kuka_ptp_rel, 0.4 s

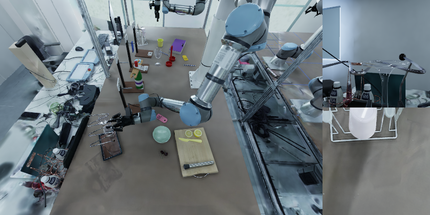R joints 93 -87 90 -91 132 -18, 518 -849 234, 5 -5 -100, 29 -96 6, 88. L joints -50 -116 -66 23 38 121, 757 666 181, 96 29 0, 29 -96 0, 40. Camera 403 1107 996, 1 -59 -80, -100 -4 2

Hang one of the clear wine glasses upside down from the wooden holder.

L: PTP_REL {A1 -0.33, A2 -0.37, A3 0.61, A4 -0.35, A5 0.33, A6 0.15}
L: GRIP(0.0)
